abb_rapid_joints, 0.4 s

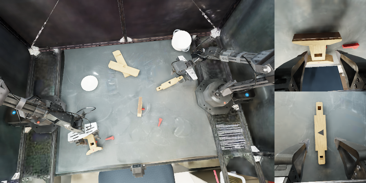R joints -60 -14 62 49 48 -117, 119 -259 58, -20 54 -82, 93 36 1, 54. L joints -24 -5 56 -32 25 -101, -170 222 30, -35 -20 -92, 27 -96 10, 62. Camera -222 -22 923, 31 -2 -95, -10 -99 -2
T_ROB_R: MoveAbsJ [-60.2,-14.4,61.9,49.4,48.5,-117.2], vmax, fine, tool0;
T_ROB_R: g_MoveTo 53.6;
T_ROB_L: MoveAbsJ [-24.2,-4.9,55.9,-32.2,24.6,-100.8], vmax, fine, tool0;
T_ROB_L: g_MoveTo 61.7;

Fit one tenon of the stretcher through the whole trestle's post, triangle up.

T_ROB_R: g_MoveTo 54.4;
T_ROB_L: MoveAbsJ [-25.3,-3.6,56.8,-34.4,22.8,-98.5], vmax, fine, tool0;
T_ROB_L: g_MoveTo 62.8;
